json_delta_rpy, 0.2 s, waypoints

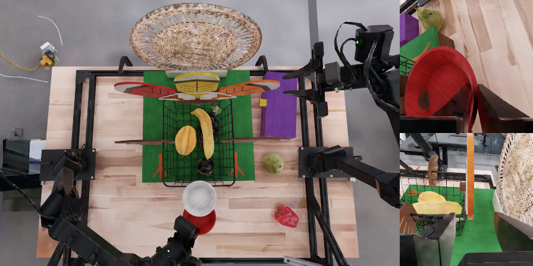R 200 -235 350, 0 94 -35, 100 3 8, 32. L -200 6 223, 29 -58 -76, -84 22 -49, 5. Camera -2 -3 920, 13 -1 -99, 0 -100 1

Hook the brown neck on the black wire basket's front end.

{"right": {"position": {"x": 0.0, "y": -0.1, "z": 0.0}, "rotation": {"roll": 0.0, "pitch": 0.0, "yaw": -0.1}, "grip": 0.40}, "left": {"position": {"x": 11.1, "y": 0.3, "z": -3.7}, "rotation": {"roll": 0.1, "pitch": -1.9, "yaw": -0.1}, "grip": 0.00}}
